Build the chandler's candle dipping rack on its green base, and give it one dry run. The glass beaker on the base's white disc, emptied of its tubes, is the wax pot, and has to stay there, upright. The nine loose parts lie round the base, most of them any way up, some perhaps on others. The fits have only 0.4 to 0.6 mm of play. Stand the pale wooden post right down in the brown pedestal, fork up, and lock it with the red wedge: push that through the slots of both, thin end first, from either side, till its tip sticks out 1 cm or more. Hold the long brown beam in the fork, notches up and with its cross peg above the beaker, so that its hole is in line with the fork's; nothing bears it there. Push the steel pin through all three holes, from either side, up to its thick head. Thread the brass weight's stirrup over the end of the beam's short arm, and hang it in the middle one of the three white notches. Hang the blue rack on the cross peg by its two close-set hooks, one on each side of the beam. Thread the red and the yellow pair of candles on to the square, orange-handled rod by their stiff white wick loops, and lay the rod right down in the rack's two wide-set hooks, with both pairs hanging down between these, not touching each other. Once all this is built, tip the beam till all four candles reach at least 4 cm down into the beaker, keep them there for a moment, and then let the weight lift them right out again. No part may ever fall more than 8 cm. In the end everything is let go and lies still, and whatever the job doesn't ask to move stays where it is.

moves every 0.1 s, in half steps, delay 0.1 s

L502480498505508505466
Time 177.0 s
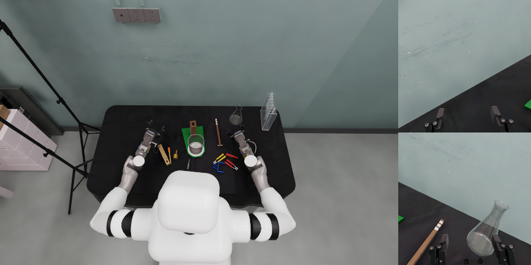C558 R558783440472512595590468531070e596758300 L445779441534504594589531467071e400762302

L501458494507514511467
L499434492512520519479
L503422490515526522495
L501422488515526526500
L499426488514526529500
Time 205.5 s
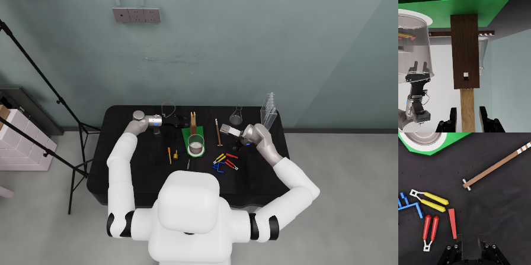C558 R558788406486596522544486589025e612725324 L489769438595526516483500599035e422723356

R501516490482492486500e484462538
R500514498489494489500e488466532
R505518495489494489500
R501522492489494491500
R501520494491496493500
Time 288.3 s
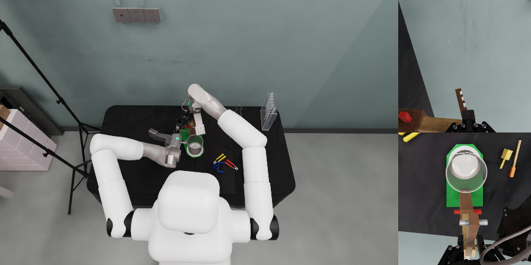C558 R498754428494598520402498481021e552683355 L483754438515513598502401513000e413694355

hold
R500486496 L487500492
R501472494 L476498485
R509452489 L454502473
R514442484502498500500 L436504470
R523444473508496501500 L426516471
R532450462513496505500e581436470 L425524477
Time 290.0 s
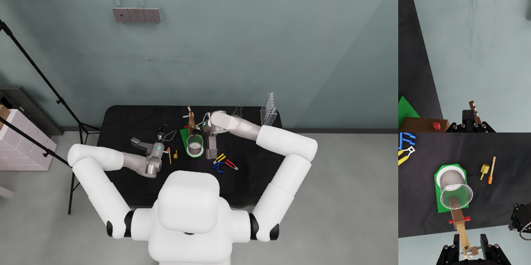C558 R504748403471590534405476482033e592673342 L460761428516513598502401513000e395695345

R483546478495504509500 L494502501
R481548480495504509500 L496500500
R472556485493506511500
R469572478489506511500
R478544487495502507500
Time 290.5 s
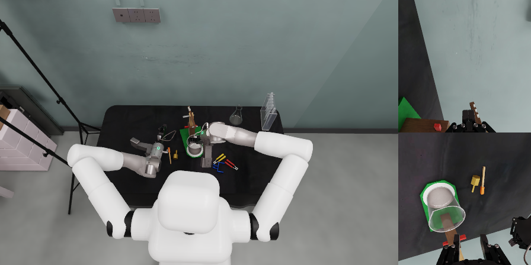C558 R497762398462587531407464488033e592681345 L460762428516513598502401513000e395695345

R478544489495502505500
R469554492495506509500e486546518 Le493506495
R464570486491506509500e482556520 Le493506495
R476544489493504507500
R475540495495504505500
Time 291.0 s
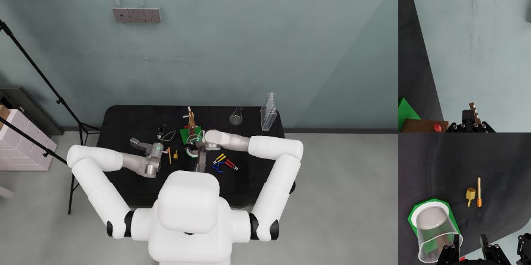C558 R491775395458586528410458494033e589691349 L459761428515513598502401513000e394695344

R466552498497508506500
R461568493495508507500
R477546491495504505500
R479538496497504504500
R476538503498504504500
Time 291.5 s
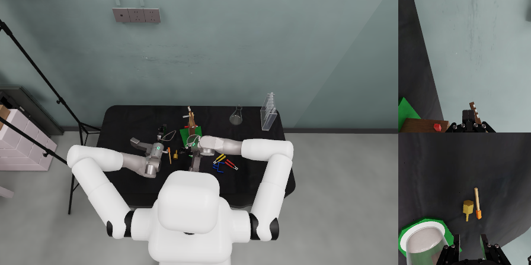C558 R484786394455585527412453500033e584698352 L459761428516513598502401513000e394696344

R475542497496504502500
R482534498
R486528498498502502500
R490518499
R494516501
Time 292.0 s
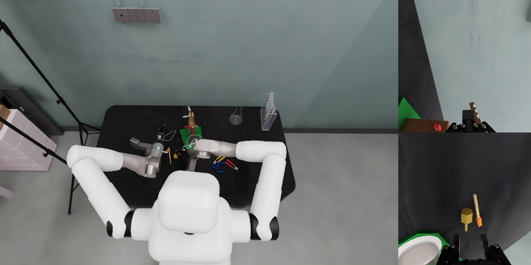C558 R479794395453584528413451503033e580704354 L459761428516513598502401513000e394696344

R492514501500502500500
R492516501
R492516499
R494516501498502502500
R494514501
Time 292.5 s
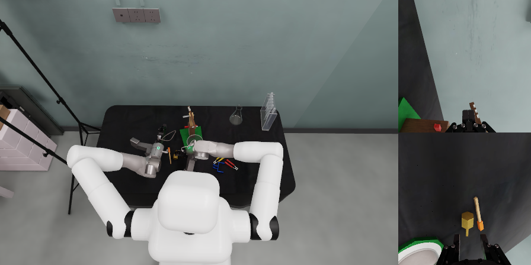C558 R477797396453584528413450504033e577706354 L459761428516513598502401513000e394696344

R496510500
R498504498
hold
hold
R490516503
R485528508
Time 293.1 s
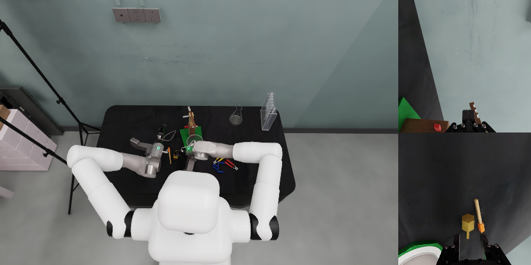C558 R476799396453584528414450505033e576707354 L459761428516513598502401513000e394696344

R489524505
R490518503
R490518503
R490518501500498498500
R492516501
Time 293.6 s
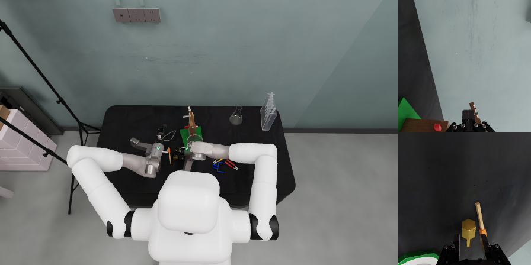C558 R474804398453584529414450505033e572710355 L459761428516513598502401513000e394696344

R492514503
R492516503
R492514503
R494512501
R498506500500500500467
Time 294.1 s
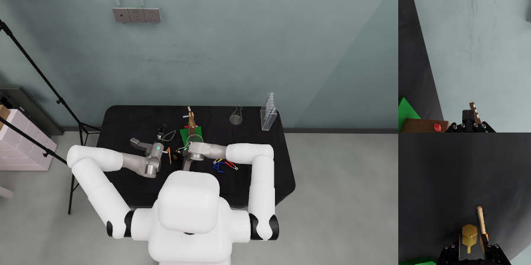C558 R472807399454584528413450505033e570712355 L459761428516513598502401513000e394696344

R498502498500500500467
R498500498500500500478
R498500498500500500478
R500500498500500500478
hold
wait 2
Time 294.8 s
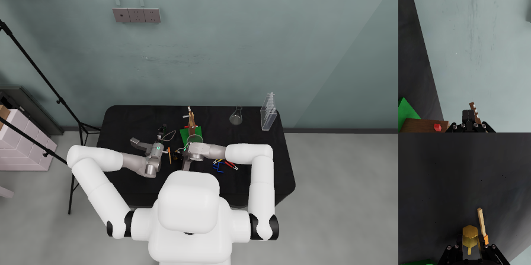C558 R471808399454584528413450505024e570712355 L459762428516513598502401513000e394695344

hold
L498502500
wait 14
R500486500 L500500498493500495540
R500474500 L502500496486498488540
R498458502501498510490 L503496490481496478540
R498448502500496520490 L506492485479498472540
R504450500501496528490 L504490483476498471527
R504452500502496534490 L502488484476498471514
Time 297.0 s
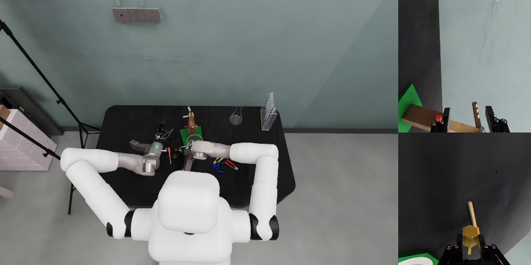C558 R472800398446579528418443503024e575711354 L459763426517527595486405529060e389693339

R509454495500498536490 L504486483478500470500e460504454
R511454495498500536490 L502488482478500470500e458512453
R515444490501500538490 L501490478476500471500
R519434490505500538490 L501490476476502471500
R515460492503500522490 L503486488488502481500
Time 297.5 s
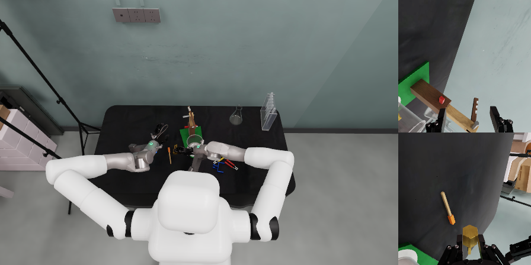C558 R474785397422556528442419500024e590712348 L459763420526543587463422550068e380694329

R515460492500494520490 L501488488490502483500
R514438486501488528490 L505492477483504476500e475520459
R518456496502494520490 L500492484488502481500e480520466
R513464494498488518490e516510486 L500492482486502482500
R510458487495478525490 L505494473479506474500
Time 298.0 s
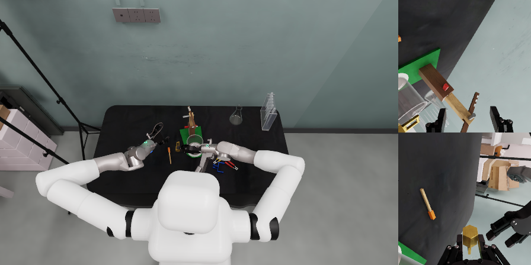C558 R478775396412541525457410496024e598712343 L459761417535547581452434559068e375696320

R516462502491480527490 L501486472480508470500
R512472503487480526490 L497488472480510470500
R506482501488486520490 L498490470479512472500
R502490502490490515490 L499490472481514474500
R500494500493494509490 L501490472481516474500
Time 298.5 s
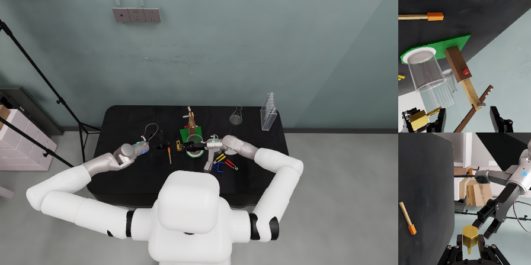C558 R480766393402521505478402498024e597716343 L461761407555552566446462575068e371698310

L503492471481518474500
R498496500 L505494475483520476500
R498496500 L505500475483522478500
R498496500 L509504477483524478500
L514504480485524480500
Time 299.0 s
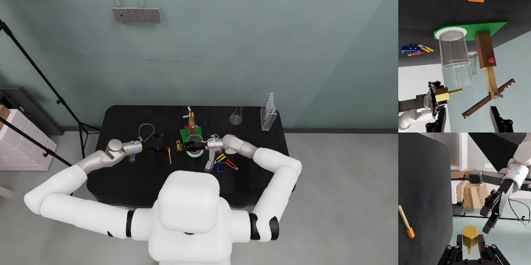C558 R480766393402518502482402500024e596717343 L463758398579545542458490590068e370700308

L516508486488520483500
L517510492490516487500
L517510494493514491500
L512506497495510495500e508510519
L512504499498504496500e505510511
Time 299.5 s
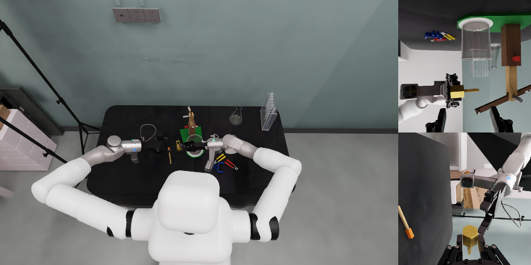C558 R480765393402518502482402501024e596717343 L467760395590536525472503596068e373699317

L514504502500502498500
L518504502500504498500
L516504502
L510502499
L504498500
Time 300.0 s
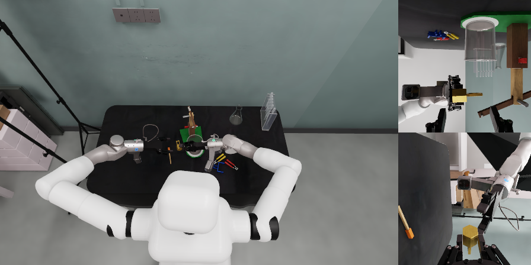C558 R480765393402518502482402501024e596717343 L470761395591535522475504597068e375701320

L504498500
L504498500
L504498500
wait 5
L513508505498502500500
L523516507
L515512508
L513510506
L517508508
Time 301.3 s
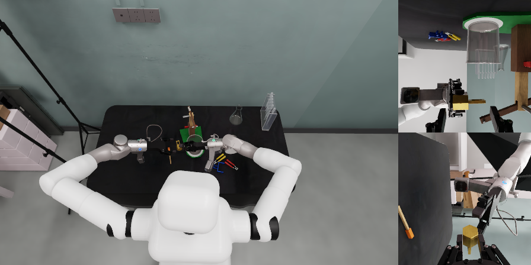C558 R480765393402518502482402501024e596717343 L474763395591535521476505597068e376701324

L519508506
L515506504
L511506505
L507504505
L507504505
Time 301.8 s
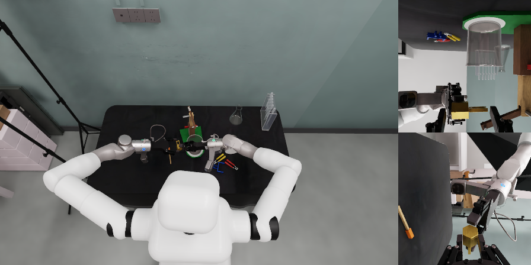C558 R480765393402518502482402501024e596717343 L478765396591535521476505597068e378701327

L509504505
L509504505
L504502503498500500460
L500500504498500500460
L498500502500500500460
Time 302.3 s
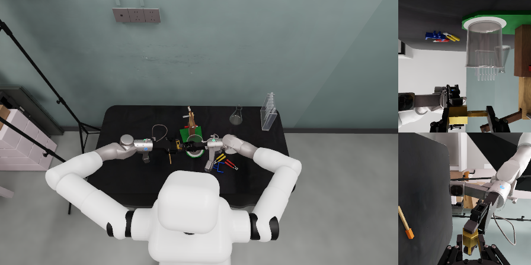C558 R480765393402518502482402501024e596717343 L480765397591535521476506597056e379702328

L498500500500500500460
L498500500500500500460
L498500500500500500460
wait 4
R500500500500500500514
R500500500500500500511
R500500500500500500509
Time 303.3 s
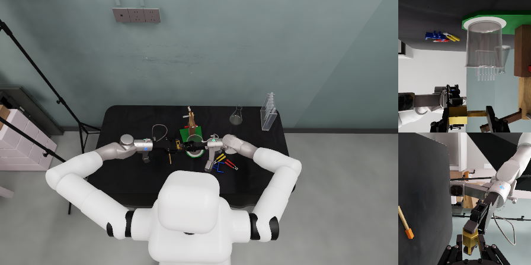C558 R480765393402518502482402501029e596717343 L480766397591535521476506597056e379702328

hold
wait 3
R514498498
R526496499
R542494501
R550492500
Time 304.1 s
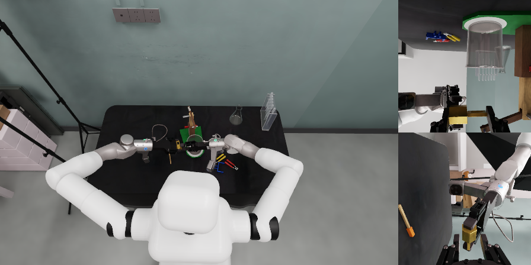C558 R483765393402517502483402501033e598716342 L480766397591535520476506597056e379702328

R532494502 L494492503503494494490
R510498501 L489486505506490487490
L483478508510484481490
L479472511513478474490
L477472513513476474490
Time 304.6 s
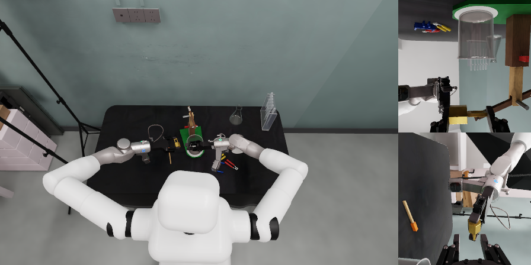C558 R488764393402517502483402501033e601715340 L477762399592524531467502594056e377704324

L478474515511474476490
L478472521511472478490
L481474523512472480490
L483476526510470483490
L485478528508470485490
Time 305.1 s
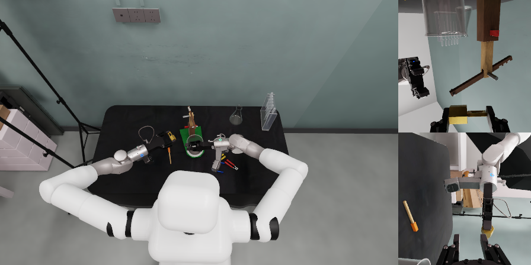C558 R488764393402518502482402501033e601715340 L470754406583501556444500583056e374707319

L490480531508468487490
L492482537506466487490
L499484540503468490490
L502486546501466494490
L506488552498466496490
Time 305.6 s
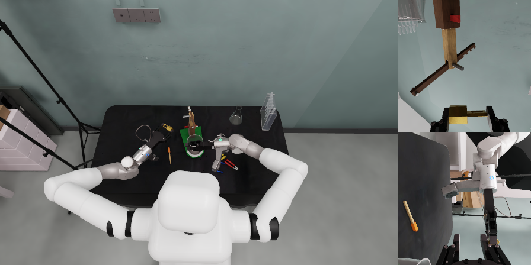C558 R488764393402518502482402501033e601715340 L465750416562490578422503562056e375710320

L512492551496468497490
L513494543496476498490
L516496534496484498490
L510498519479494458490
L509498505466506418490
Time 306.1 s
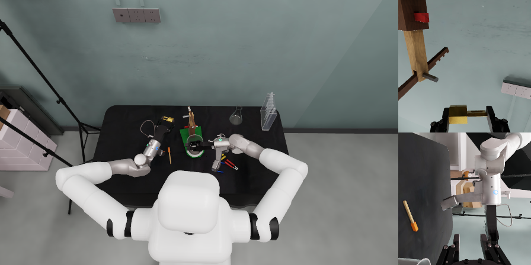C558 R488764393402518502482402501033e601715340 L465749429537493593408513538056e381712329

L506496499464508404490
L500496500462506404490
L500496500462508402490
L500496498461508398490e498558466
L500496498461506398490e500556468
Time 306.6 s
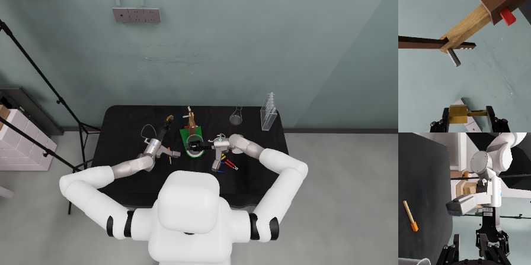C558 R488764393402518502482402501033e601715340 L466749430537494593449582526056e381720327

L498496498462506402490
L502496498462508404490
L504494498462508402490
L504494498462506402490
L506492497464506404490
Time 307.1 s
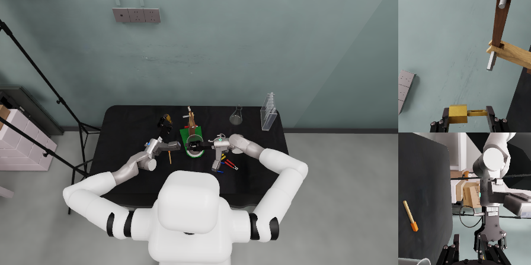C558 R488764393402518502482402501033e601715340 L465750430538495593546587486056e381732320

L506492497464508404490
L504494500462508402490
L504494500462506404490
L506494497464506404490
L506494497464508402490
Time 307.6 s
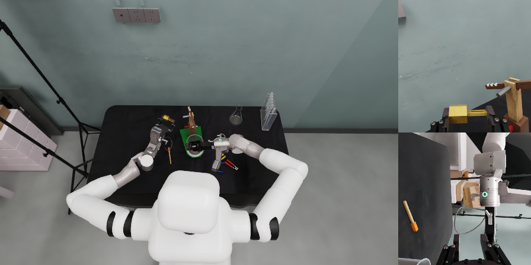C558 R488764393402518502482402501033e601715340 L465750430538495592591518463056e383738316

L504494498462508404490
L502492498462506404490e513534476
L502490498464506404490e517538474
L502492498464506402490
L500494500462506404490
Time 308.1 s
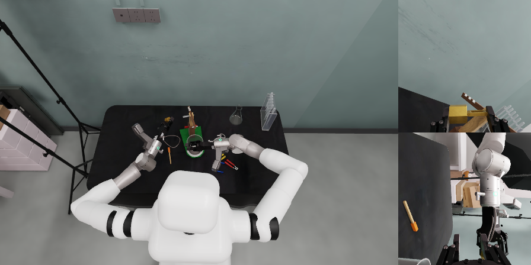C558 R488764393402518502482402501033e601715340 L466750430539494592555421472056e386746311

L500494500462506404490
L500492500464506404490
L504496520475494447490
L505502540485484490490e557544521
L517504556484484502490e564536545
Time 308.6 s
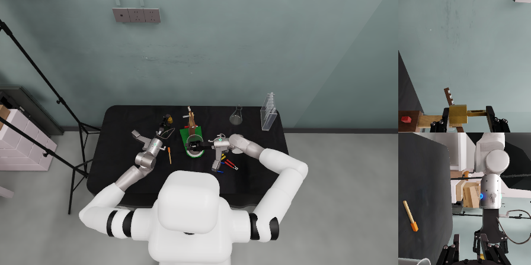C558 R488764393402518502482402501033e601715340 L466751432535497594491400500056e392754307

L522508566480486502490
L521504556484490504490
L529506553486500504490
L535518556482506504490e547498553
L536522560480508504490e553496556
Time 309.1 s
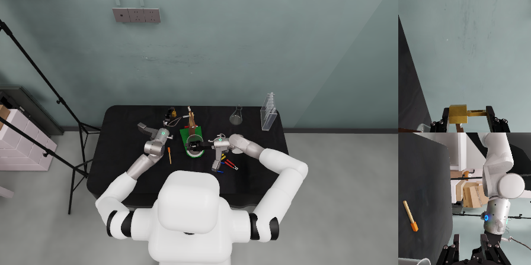C558 R488764393402518502482402501033e601715340 L471755446528514595495401516056e405758320

L521508538488504499490
L522510536494510497490
L537524542492518497490
L538530546492518499490
L526516531496512498490e539502521
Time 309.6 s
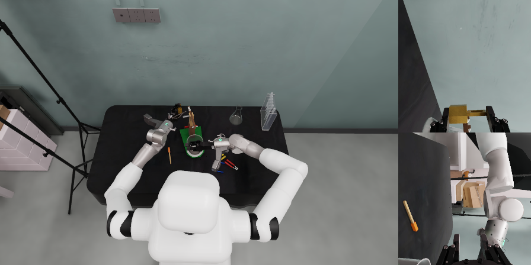C558 R488764393402518502482402501033e601715340 L479762457538524589498404527056e413756330

L524514519498510496490e537510510
L528516515499510492490
L526520513502510496490
L522512511502508496490
L519510510500508496490e525504505
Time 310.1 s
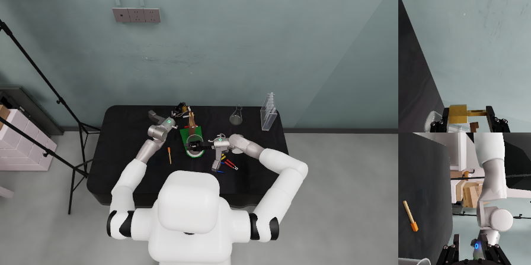C558 R488764393402518502482402501033e601715340 L485766462547524585498404528056e419756333

L517508508500508498490e527506503
L509504505
L510504499500502498490
L515500494502504496490
L517500492
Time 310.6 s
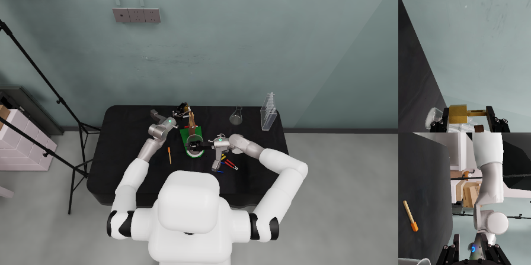C558 R488764393402518502482402501033e601715340 L488768463552523582498404528056e423757334

L513502492502502498490
L511498495
L508498497e512506497
L508496499e512506499
L506496499
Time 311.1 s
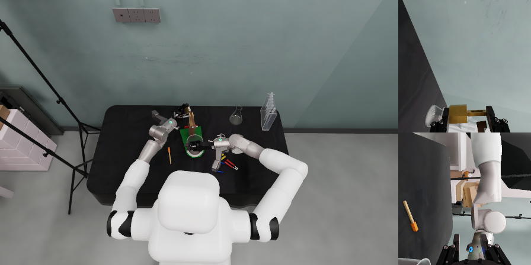C558 R488764393402518502482402501033e601715340 L490768462553521582497404527056e424758333

L504498500
L504498500
L504500500
hold
hold
hold
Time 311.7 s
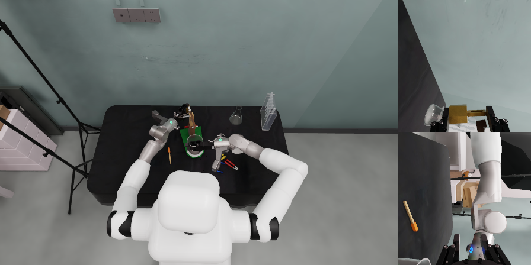C558 R488764393402518502482402501033e601715340 L490768462553521582497404527056e424758333

hold
L500498496500502498507
L501496494
L499494494498500498500
L499494494
L497492494498502498500
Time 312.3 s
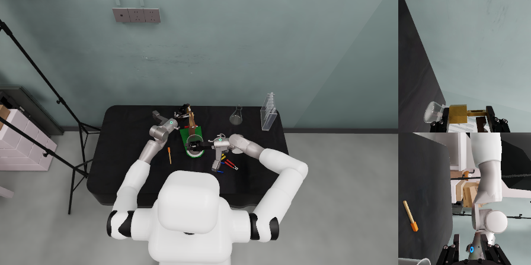C558 R488764393402518502482402501033e601715340 L491768460555521581496404528056e424758333

L499494492
L498494496e507506493
L500496498e509506495
L504496500
L504498500
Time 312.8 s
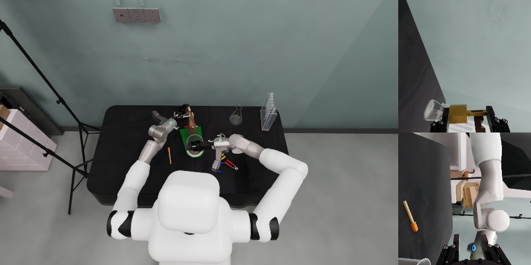C558 R488764393402518502482402501033e601715340 L491767460555522580496404529056e425759332

L504500502
hold
L502498500502510496500
L502496500503520492500
L494500503503522492500
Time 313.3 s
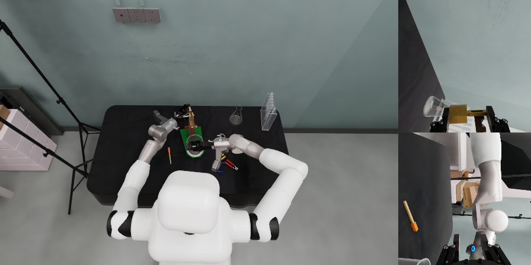C558 R488764393402518502482402501033e601715340 L492767459560520577495404529056e425758333

L496498502501522492500e506486519
L496498502501522492500e513484523
L498496504501520490500
L497496504501510494500
L498496502
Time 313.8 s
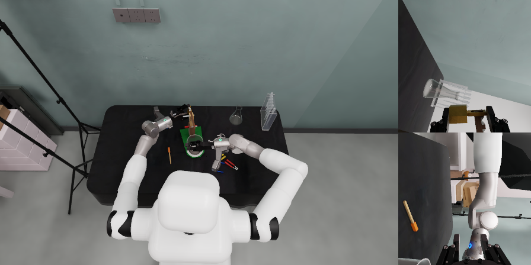C558 R488764393402518502482402501033e601715340 L493767459576514564494404528056e426754337

L502496498
L502496496e515508494
Le516508496
L500494500
hold
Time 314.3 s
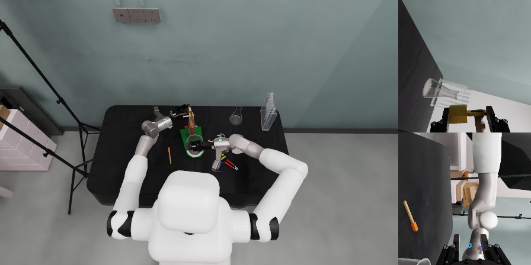C558 R488764393402518502482402501033e601715340 L493766458576514564494404528056e427755337

hold
hold
L502498498500502500500
L501498494500504498500
L501494490
L500494486
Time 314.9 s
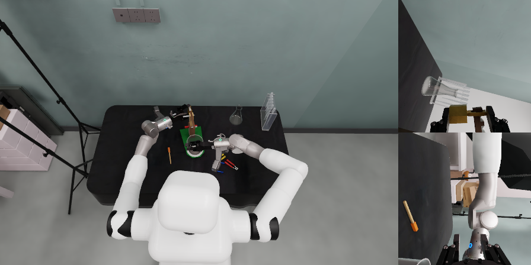C558 R488764393402518502482402501033e601715340 L493766457577513563493404528056e428755337

L502492482
L502494482e510518481
L501496488e513514488
L503494490
L503496488
